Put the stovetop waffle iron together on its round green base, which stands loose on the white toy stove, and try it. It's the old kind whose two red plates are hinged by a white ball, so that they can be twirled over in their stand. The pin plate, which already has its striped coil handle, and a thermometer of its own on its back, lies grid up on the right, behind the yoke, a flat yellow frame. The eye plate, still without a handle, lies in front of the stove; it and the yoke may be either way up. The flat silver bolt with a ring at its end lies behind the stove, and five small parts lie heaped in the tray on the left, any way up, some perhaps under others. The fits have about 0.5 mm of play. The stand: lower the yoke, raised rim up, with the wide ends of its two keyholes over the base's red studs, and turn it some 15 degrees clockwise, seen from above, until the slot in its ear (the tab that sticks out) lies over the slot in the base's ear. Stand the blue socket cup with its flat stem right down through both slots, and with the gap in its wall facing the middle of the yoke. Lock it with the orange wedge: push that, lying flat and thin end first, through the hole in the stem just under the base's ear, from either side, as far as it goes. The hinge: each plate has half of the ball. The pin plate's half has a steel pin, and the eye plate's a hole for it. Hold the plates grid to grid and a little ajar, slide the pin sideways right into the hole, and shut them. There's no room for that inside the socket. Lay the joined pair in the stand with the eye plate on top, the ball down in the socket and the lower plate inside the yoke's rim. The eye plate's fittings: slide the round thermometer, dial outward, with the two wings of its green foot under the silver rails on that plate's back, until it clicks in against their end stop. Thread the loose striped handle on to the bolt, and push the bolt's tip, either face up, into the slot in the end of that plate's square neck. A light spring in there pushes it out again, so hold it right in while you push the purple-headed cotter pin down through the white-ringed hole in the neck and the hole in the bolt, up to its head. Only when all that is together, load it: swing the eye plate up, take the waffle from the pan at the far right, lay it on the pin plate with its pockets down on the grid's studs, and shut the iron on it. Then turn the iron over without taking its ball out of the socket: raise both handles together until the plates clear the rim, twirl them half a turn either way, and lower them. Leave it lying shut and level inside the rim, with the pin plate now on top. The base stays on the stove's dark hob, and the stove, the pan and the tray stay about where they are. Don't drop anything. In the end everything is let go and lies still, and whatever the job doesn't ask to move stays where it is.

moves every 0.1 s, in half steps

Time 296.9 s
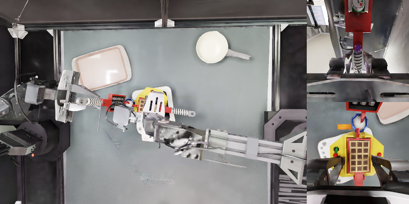C594 R486668240475595517485514402054 L454630245596478483517500599019

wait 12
R501502498501498498500
R506480496501500503500 L512496497502500510500
R514458493500502504500 L523490497503500517500
R535442490499508513500 L535486492505500522500
R556434488496510518500 L542484491508502526500
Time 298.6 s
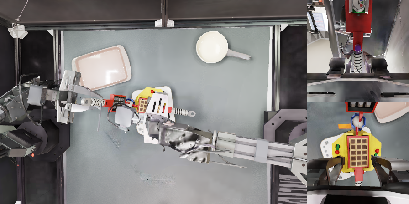C594 R489662239472594518481513403054 L457629245598488484516501599019

R565434488497512521500 L545484492507502528500
R573448490495516524500 L552486493508502530500
R578460494494518528500 L556488493509500533500
R569474494494514523500 L550492492510500531500
R570486501493518525500 L554494492511500534500
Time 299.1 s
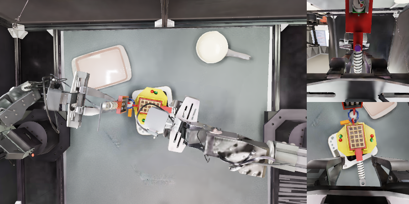C594 R503652236457588518469504405054 L467627243598512484516502599019

R576498502491524529500 L561496491510502540500
R574508508489526533500 L569502488510502544500
R569518508488524532500 L571508489512500545500
R564528510488522532500 L570514491515502544500
R557532511485522533500 L570518492517502545500
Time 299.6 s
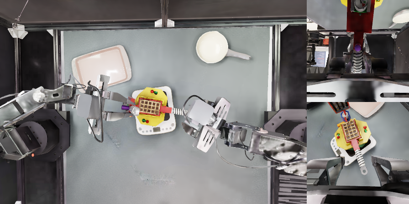C594 R517652236438576519454484413054 L481629240588545484516504599019

R549536507482522534500 L568524492517502545500
R545538508482522534500 L566526495517502545500
R539540507481522531500 L562530495517504543500
R538540504479520530500 L562530495516504542500
R536538503478518529500 L557532496516504542500
